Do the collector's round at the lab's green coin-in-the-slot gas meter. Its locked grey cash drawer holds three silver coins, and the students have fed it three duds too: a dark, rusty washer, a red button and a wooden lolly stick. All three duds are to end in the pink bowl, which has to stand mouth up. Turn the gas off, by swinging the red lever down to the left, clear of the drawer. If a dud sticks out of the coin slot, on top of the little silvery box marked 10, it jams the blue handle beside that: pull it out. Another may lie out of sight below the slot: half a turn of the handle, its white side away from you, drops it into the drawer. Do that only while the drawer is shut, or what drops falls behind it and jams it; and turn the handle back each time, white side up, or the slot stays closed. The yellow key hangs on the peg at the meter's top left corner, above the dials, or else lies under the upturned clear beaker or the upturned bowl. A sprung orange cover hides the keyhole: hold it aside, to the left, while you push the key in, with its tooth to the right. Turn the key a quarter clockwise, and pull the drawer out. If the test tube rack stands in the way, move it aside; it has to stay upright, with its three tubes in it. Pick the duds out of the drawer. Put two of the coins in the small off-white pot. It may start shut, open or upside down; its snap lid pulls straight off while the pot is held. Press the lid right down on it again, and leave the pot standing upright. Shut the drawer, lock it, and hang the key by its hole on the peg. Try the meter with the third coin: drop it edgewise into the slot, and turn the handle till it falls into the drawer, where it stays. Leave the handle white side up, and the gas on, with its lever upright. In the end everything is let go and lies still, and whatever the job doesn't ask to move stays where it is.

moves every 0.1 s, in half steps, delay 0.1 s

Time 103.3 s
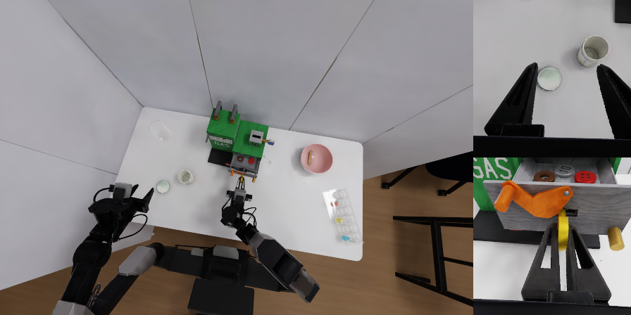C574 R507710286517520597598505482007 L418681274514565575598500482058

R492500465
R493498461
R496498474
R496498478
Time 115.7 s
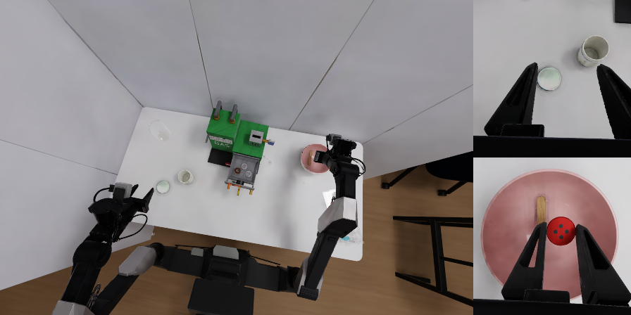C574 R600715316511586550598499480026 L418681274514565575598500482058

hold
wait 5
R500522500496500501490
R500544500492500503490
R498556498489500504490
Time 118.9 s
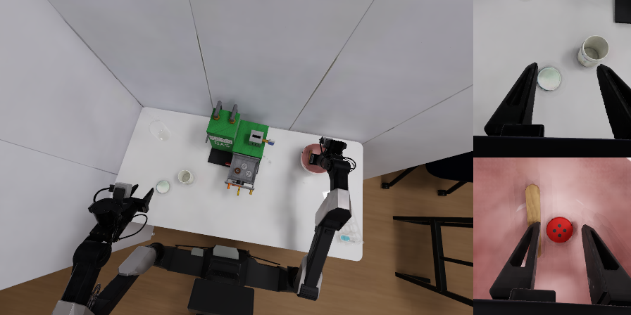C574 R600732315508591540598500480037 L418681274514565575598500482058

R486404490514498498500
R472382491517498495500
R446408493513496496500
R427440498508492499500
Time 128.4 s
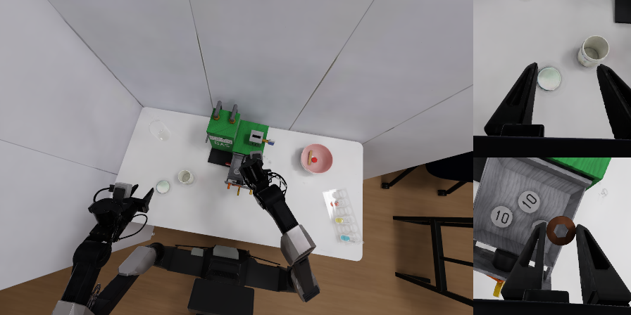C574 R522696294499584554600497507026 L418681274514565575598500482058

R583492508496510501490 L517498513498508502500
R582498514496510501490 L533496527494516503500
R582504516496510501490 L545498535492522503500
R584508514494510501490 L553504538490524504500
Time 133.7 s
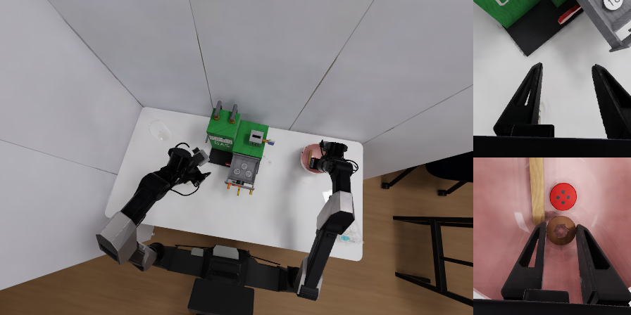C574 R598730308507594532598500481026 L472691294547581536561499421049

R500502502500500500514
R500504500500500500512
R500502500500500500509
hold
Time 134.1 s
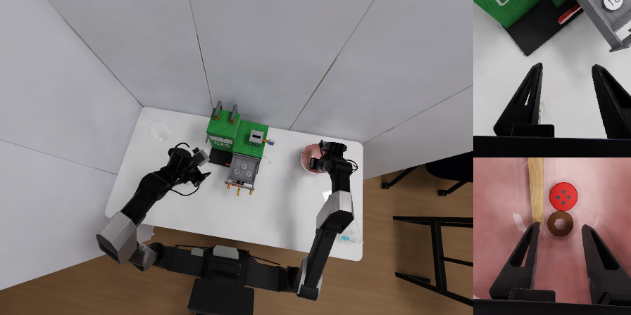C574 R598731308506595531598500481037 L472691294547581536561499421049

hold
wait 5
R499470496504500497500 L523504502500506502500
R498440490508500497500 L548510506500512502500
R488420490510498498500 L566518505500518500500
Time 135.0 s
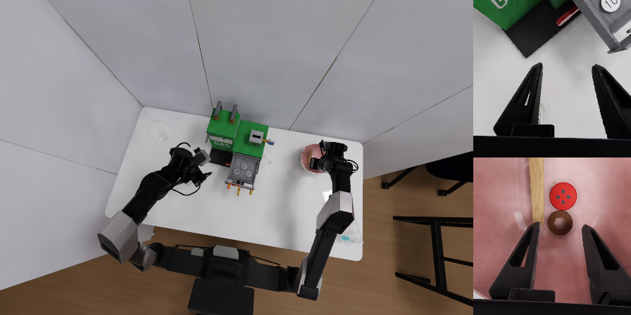C574 R598728308507594533598500481037 L475691294548581535559500419049

R480414489512496498500 L568524505498518500500
R477422494512496498500 L563522501498516502500
R456434493510490498500 L563522499500516502494
R440444496510486498500 L562524495500516500494
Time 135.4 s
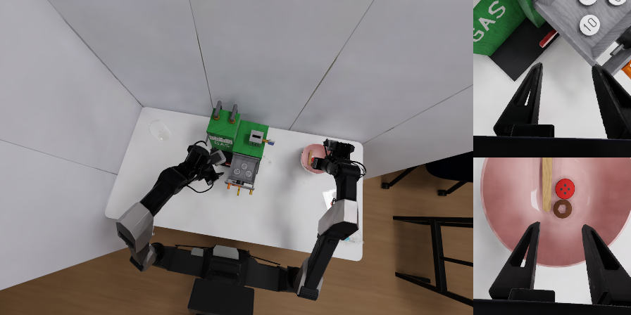C574 R596714306507592539598500482037 L487695295550581529550500413048

R430450496508484499500 L562524493498516500500
R428450492510484498500 L554522493498514502500
R433456489508484499500 L542518495500512500500
R443460486508486499500 L532514495500508500500
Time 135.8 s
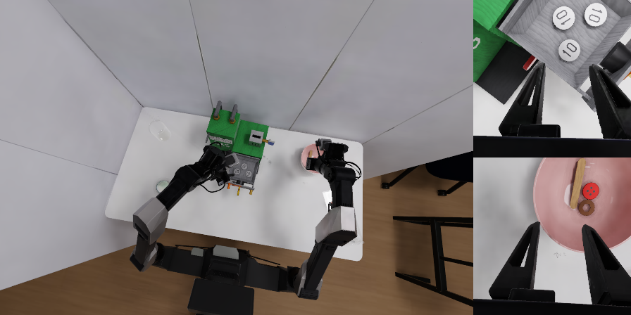C574 R584706305504590544600499491037 L498699294553582523541500409044

R454466490508488499500 L524508496500506500500
R472480493504492499500 L514504498
R477482494502494500505 L504502499
R479486494502496502505
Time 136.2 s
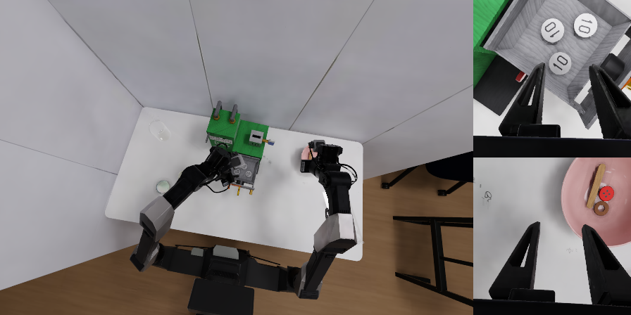C574 R577701303502588547600499498038 L502701293553582521537500407044

R477488494502494502500
R479488494
R481490495502496500500
R483492495
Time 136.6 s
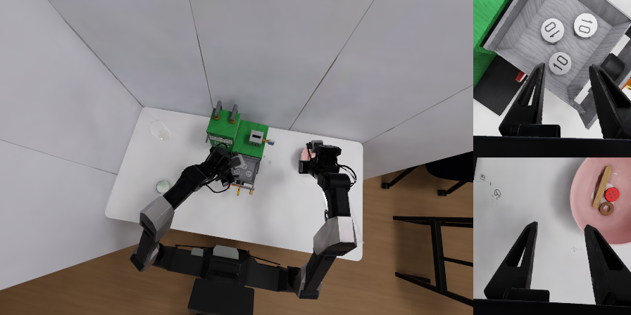C574 R574699302500587548600500501042 L502701293553582521537500407044

R483492495502496500500
R483492497
R489494496
R494498499
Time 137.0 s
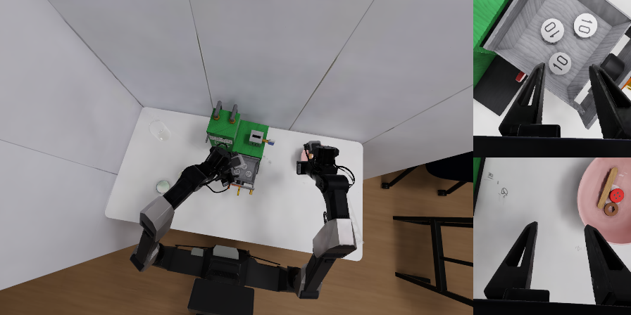C574 R571697301499587549600500503042 L502701293553582521537500407044

hold
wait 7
L505522505500500500495
L508542511500500500495
L506552509
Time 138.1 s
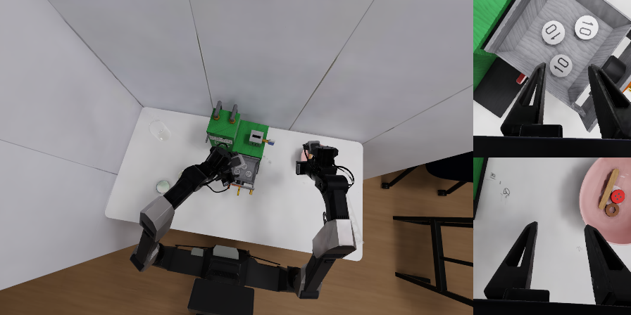C574 R571697301499587550600500503042 L502702294554581522537500407041

L503546506
L500534502
L498526502
L498516500500500500476
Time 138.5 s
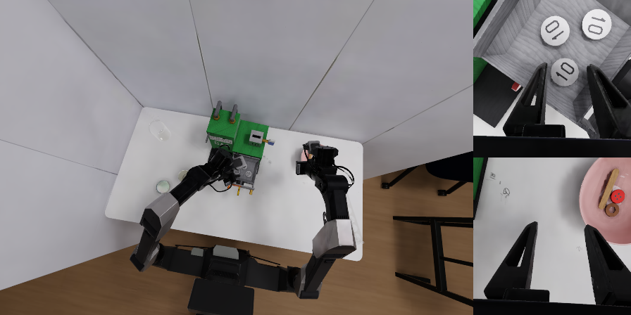C574 R571697301499587550600500503042 L503710295554582521537500407040

L498506502500500500476
L498504500500500500486
L498502500500500500489
L498502500498498502489
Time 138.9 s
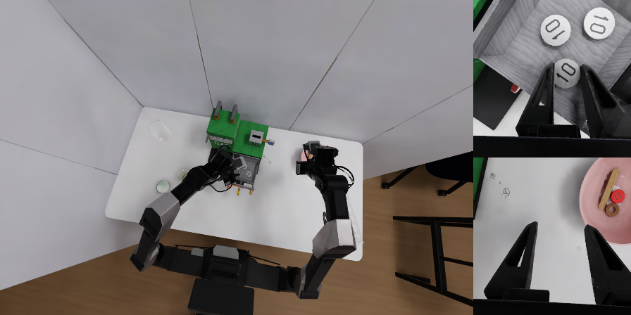C574 R571697301499587550600500503042 L504711295554581521536500407027

L498502500498498502489
L498488500
L498474500
L498460500
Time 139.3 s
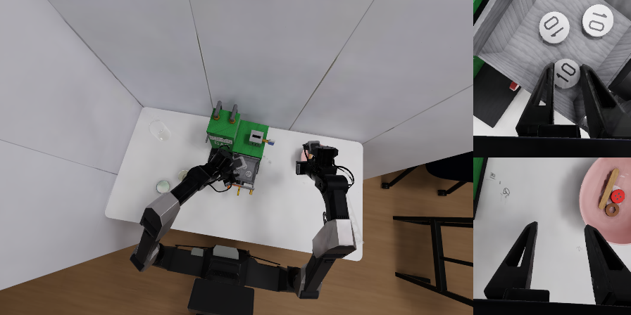C574 R571697301499587550600500503042 L503710294553582520536499407027

L498456500
L498472502
L501490504
hold
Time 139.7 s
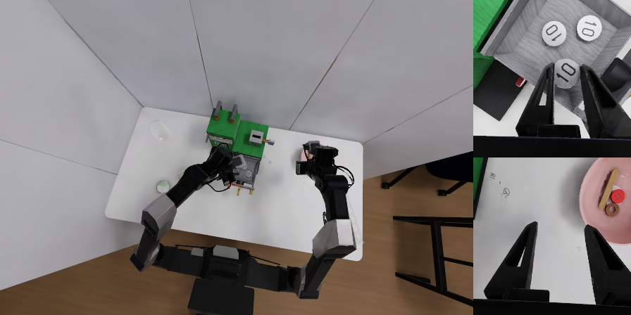C574 R571697301499587550600500503042 L503703294554582521536500407027

hold
hold
hold
hold
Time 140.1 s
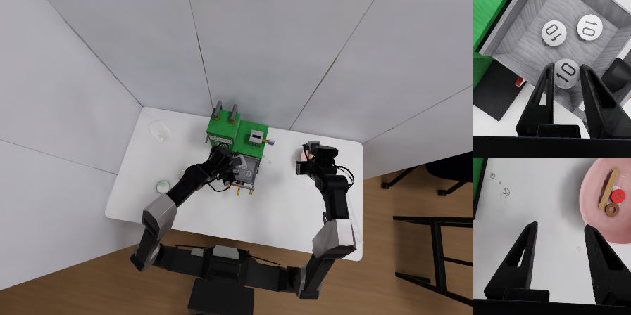C574 R571697301499587550600500503042 L503704294553582520536500407027

hold
hold
L480480503497490505490
L463460506491480508490
L444470514491474508490
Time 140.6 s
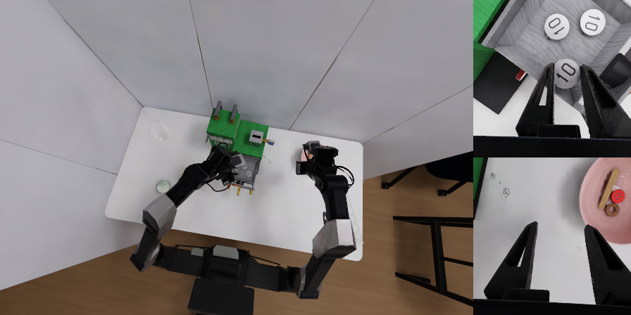C574 R571697301499587550600500503042 L500702294550584520541498409027

L434492519492474510490
L439510513490478510490
L438512507492478510490
L434514503490476510490
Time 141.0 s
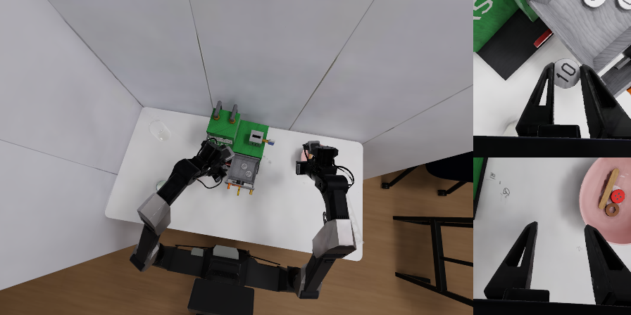C574 R571697301499587550600500503042 L489701297540589522556495417027

L437506501492478510490
L435508501492478510490
L430514494490476510490
L432516493492478510490
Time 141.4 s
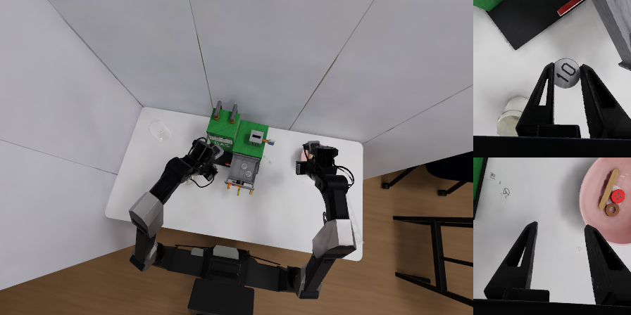C574 R571697301499587550600500503042 L476704298530593522569495428027

L434516493492478510490
L434518491491478508490
L432520493491478508490
L431522490492476510490
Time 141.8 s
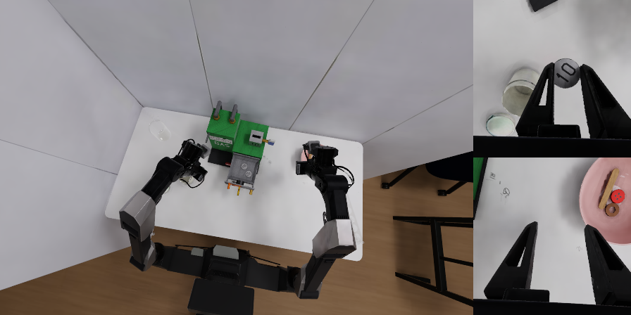C574 R571697301499587550600500503042 L463708296521596520580495440027

L437522489493478509490
L445520487493482507490
L456514489495486505490
L464512492497488505490
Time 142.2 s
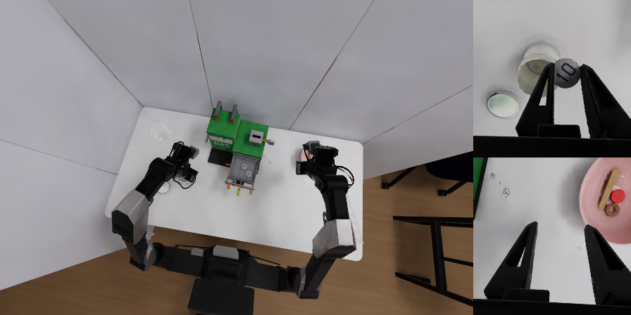C574 R571697301499587550600500503042 L451713295512598517588497452027

L472508491497490505490
L478506492498494502490
L483504493498494502490
L483504495
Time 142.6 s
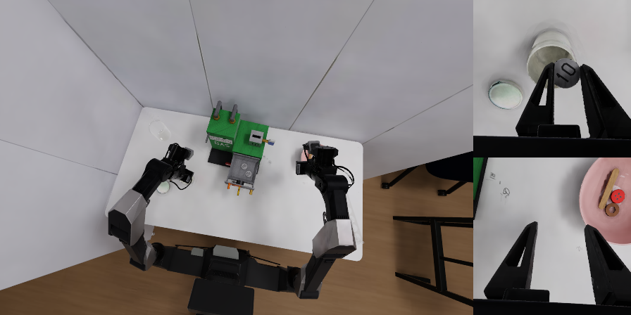C574 R571697301499587550600500503042 L446715293508599515591499458027

L485504494498496500490
L485504494498496500490
L487502494500496502490
L491500495
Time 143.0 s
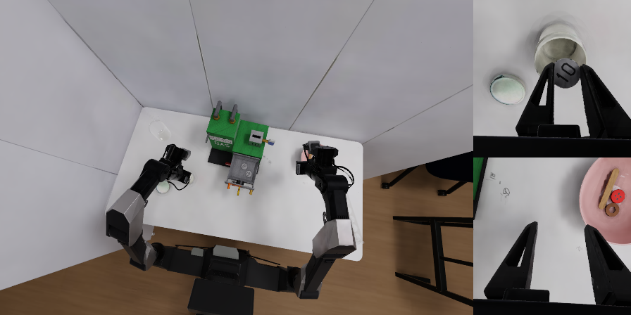C574 R571697301499587550600500503042 L443716292507599514592499461027

L496498499
hold
hold
hold
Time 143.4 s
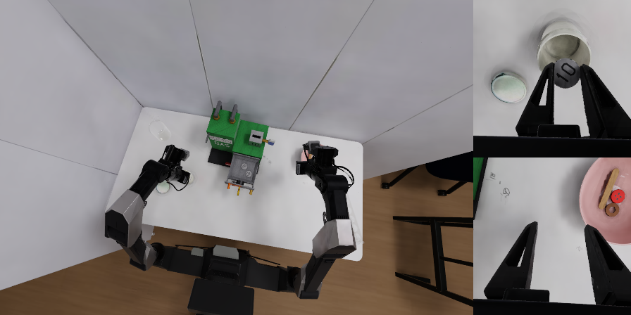C574 R571697301499587550600500503042 L442717292506599514592500461027

hold
L498516498
L497530496
L495532495
L497526496
L498522498
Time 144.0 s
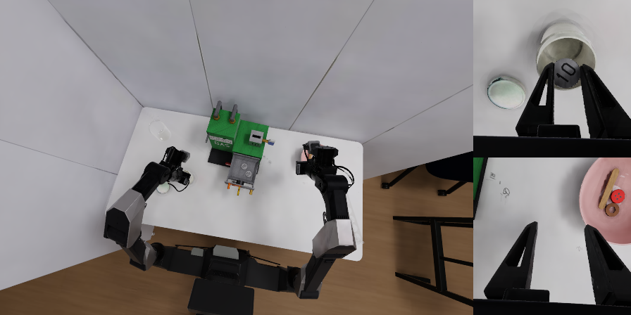C574 R571697301499587550600500503042 L442721292506599515592500461027

L500520498
L500514498
L500512500
L500514500
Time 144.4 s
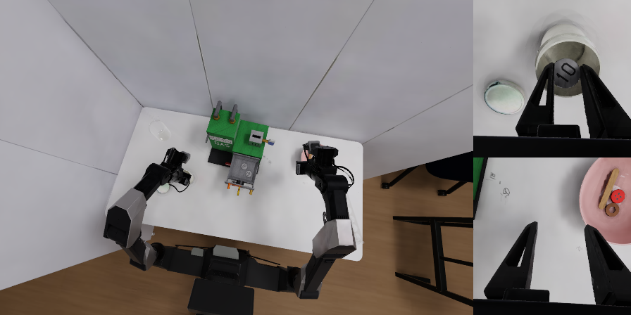C574 R571697301499587550600500503042 L442724291506599515592500462027

L500516500
L500520498
L500516498
L500510498498500500514
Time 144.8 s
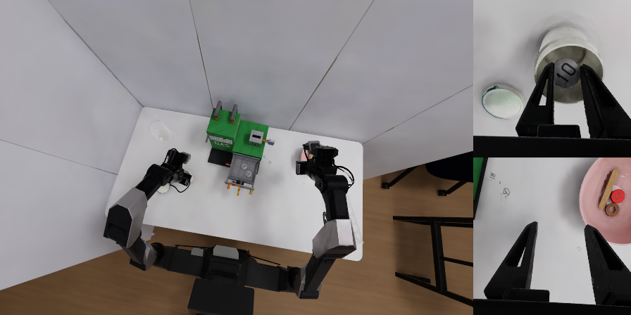C574 R571697301499587550600500503042 L442726292507599515592500462027

L500504500498500500505
hold
hold
L500504498
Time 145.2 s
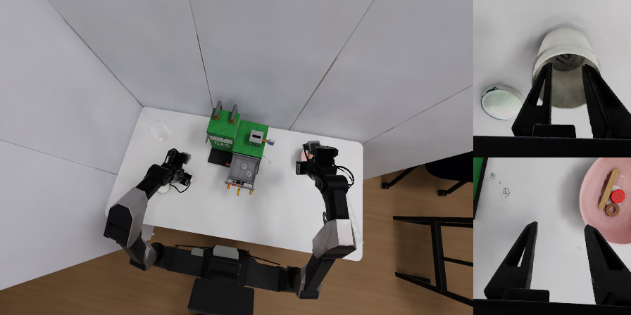C574 R571697301499587550600500503042 L442727292507599515592500462031

L500504498
hold
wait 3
R471502499500492500500
R443504500500486500500
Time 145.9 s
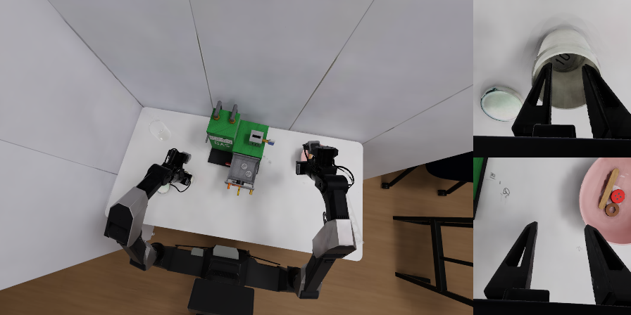C574 R570697301499587549600500504042 L442727292507599515592500462031

R423504499498480500500
R416504498498480498500
R422508497498480498500
R422510493498480500500 L500496498500500500493
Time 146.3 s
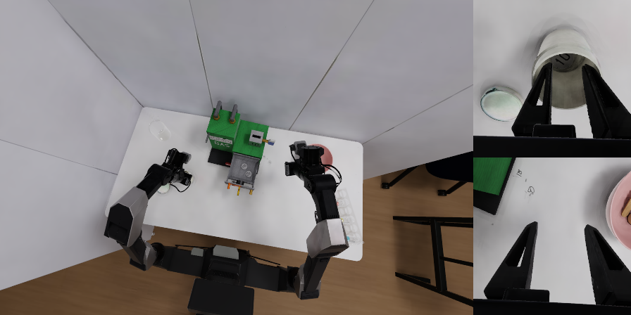C574 R557697301493587549599499515042 L442727292507599515592500462031

R421510489496480501500 L500490498500500500493
R423506487498480500500 L501484504502500500495
R420508485498480498500 L503472506
R420508483498480498500 L503464508
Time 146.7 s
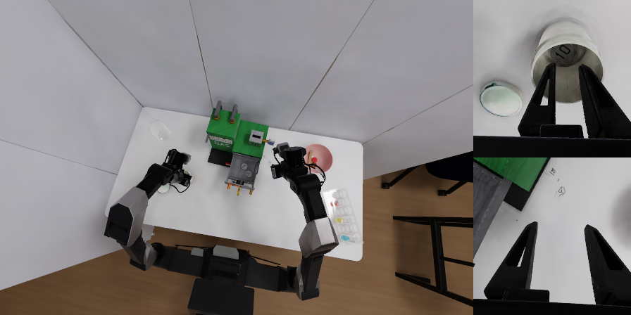C574 R544698299488588546596499526042 L441726290506599513592500462025

R500500500500500500500 L500500500500500500500
R500500500500500500500 L500500500
R506498501 L500496500
R489498498 L503490506
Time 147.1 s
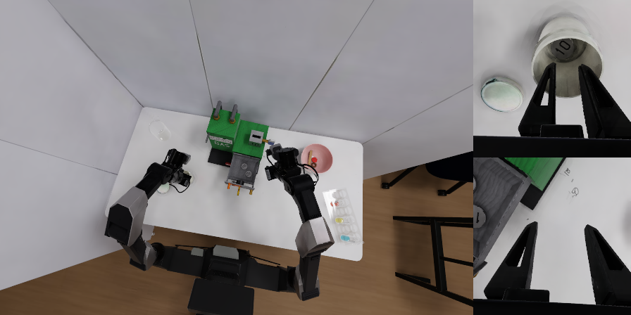C574 R539699298486588545595499530042 L441726290505599511592500462024

R496500499 L503490506
L503490506
L503492506
R472502493500492500500 L504482510508500497500
R447504485498486500500 L505474515510500496500
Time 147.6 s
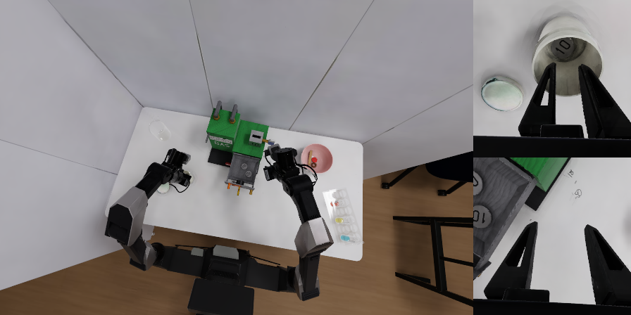C574 R538699298486588545595499531042 L441725290505599511592500462024

R429504478498482498500 L504470513508500497500
R431506477498482498500 L504472510506500497500
R440508480498484500500 L503476506
R453508484498486500500 L501480504
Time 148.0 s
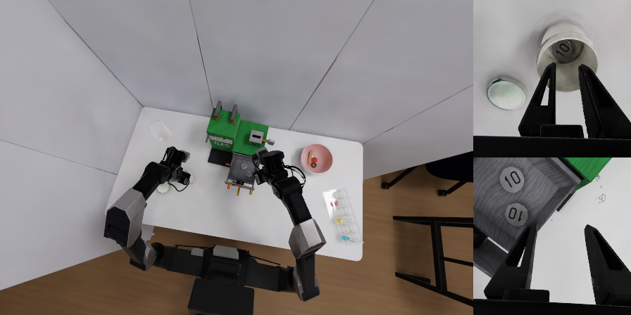C574 R526699294482589543591500540042 L442721292506599514592500462024

R472504491500492500500 L501486504
R478504492500494500500 L500484502504500499510
R480504491498494498500 L500478502504500499510
R478502492498494500500 L502476502504500499507
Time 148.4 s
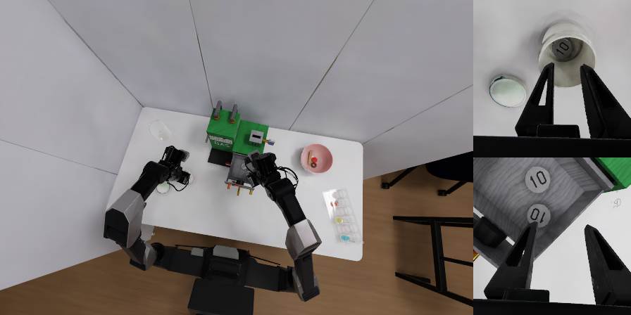C574 R521700292480589541589500545042 L442719292506599515592500462030

R479502494500494500500 L503478504
R483504493 L502482502
R483504493500496500500 L502482502
R485504494500496500500 L502484502
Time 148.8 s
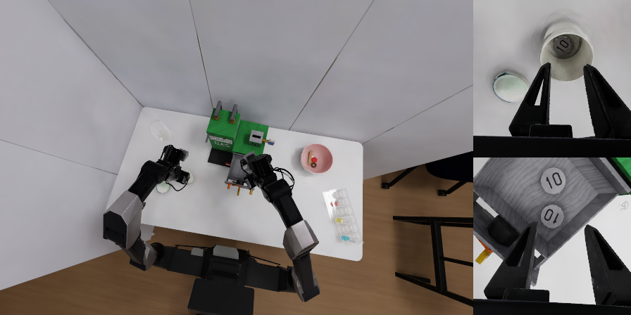C574 R517700291478589540588500548042 L441716292506599515592500462034

R487502494500496500500 L502484502
R491500497 L502488502
R496500499 L502492502
L502494502
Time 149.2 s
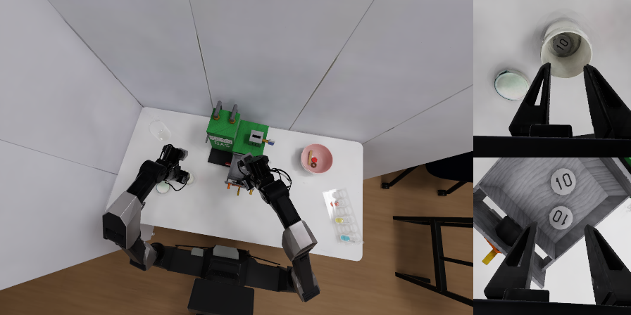C574 R516700290478589540587500550042 L442714292506599515592500462034

L502496502
L502496502
L502496502
L502496500
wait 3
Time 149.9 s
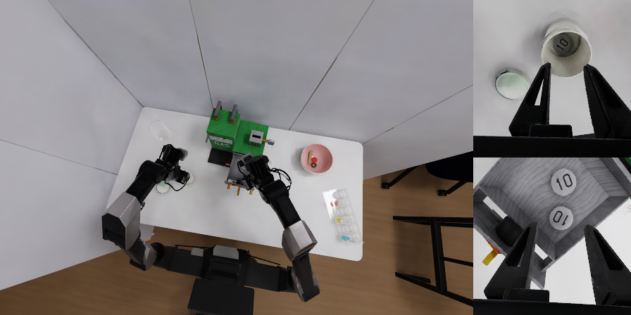C574 R515701290478589540587500550042 L441714292507598516593500462034

hold
R497520505
R493540509
R497542505498500498495
R498534500498500498495
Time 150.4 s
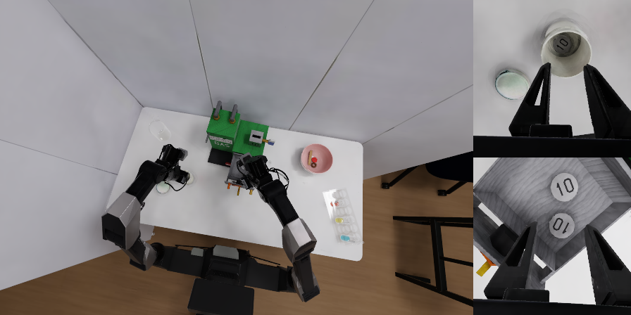C574 R515705291477589540587500550041 L442714292507598516592500462034

R498524500
R500520500
R502510500500500500478
R502502500500500500478
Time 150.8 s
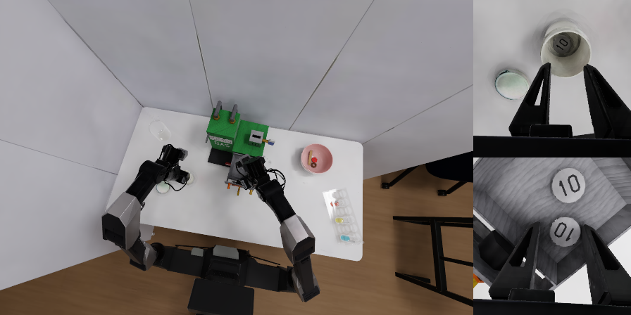C574 R514710291478589539587500550033 L442714292507598516592500462034

R502500500500500500487
R502500500500500500489
R502502500500500500489
R502500500500500500489
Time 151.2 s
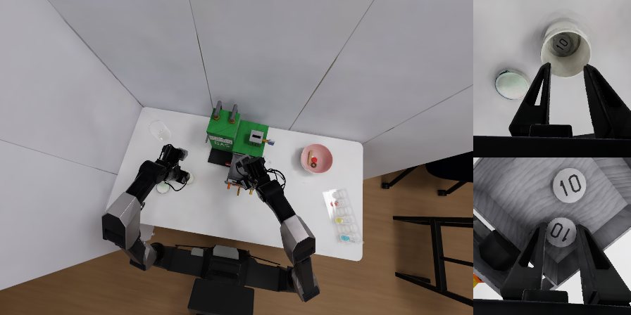C574 R514710291477589539586500550027 L442714292507598516592500462034

R502486500
R504470499
R502460500
R500460500
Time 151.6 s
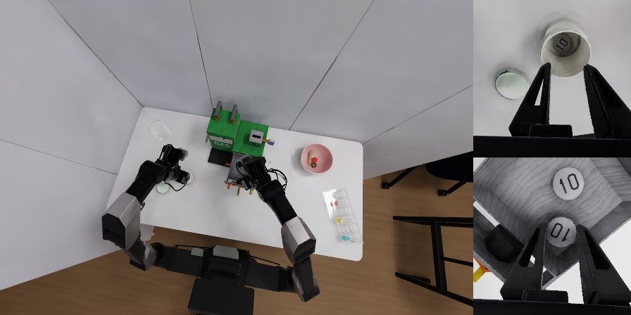C574 R514706291477589539586500550027 L442714292507598516592500462034

R498480502
R499498504
R500508500
R500504500
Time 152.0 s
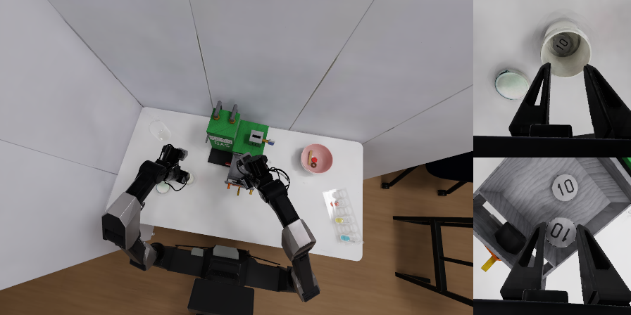C574 R514702291477589540586500550027 L442714292507598516592500462034

hold
hold
hold
hold
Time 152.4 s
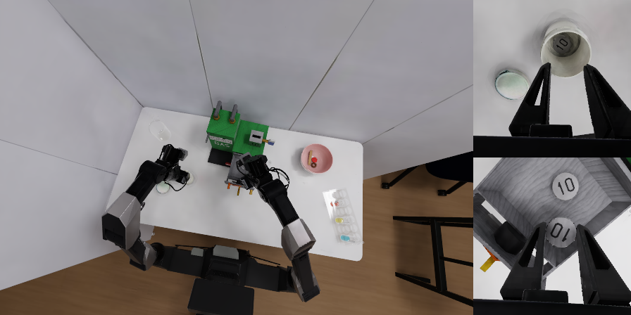C574 R515702291477589540586500550027 L442714292507598516592500462034

hold
R519482495500504500490
R538462487500506500490
R557474478502510500490
R566494472502514502490
R567508462500514500490
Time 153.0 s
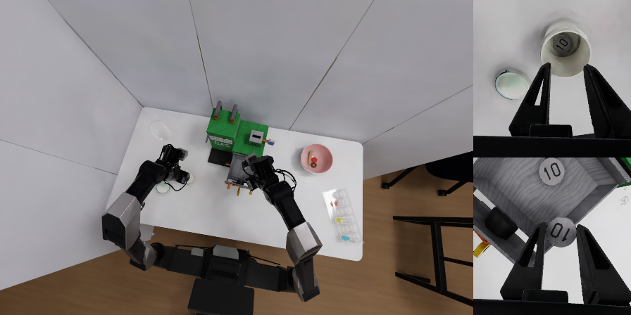C574 R521701288479590539588500547027 L442714292507598516592500462034

R560508459504512501490
R553514454504510501490
R550520449502510502490
R546524449504510501490
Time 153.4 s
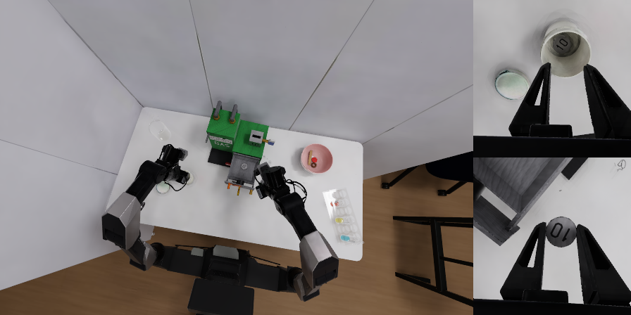C574 R531707281482590540591500541027 L442714292507598516592500462034

R544528448504510499490
R542530448502510500490
R538532449502508502490
R538536449502508502490
